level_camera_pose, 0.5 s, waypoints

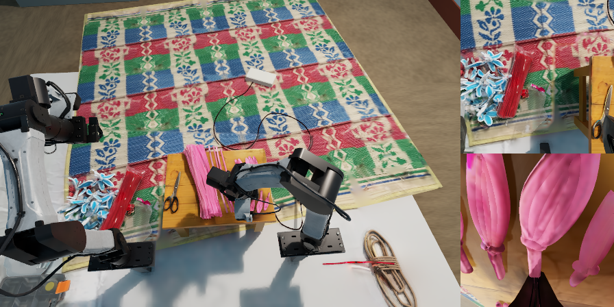R 47 914 373, 20 92 33, -98 20 3, 2. L -429 613 425, -3 89 46, 100 0 8, 98. Camera 1186, -1 86 51, 100 1 0
R512729343520592533402520503002 L393653356497589546600500508098

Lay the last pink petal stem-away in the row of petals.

R512728343520592533402520503012 L391662356492590543598500519068
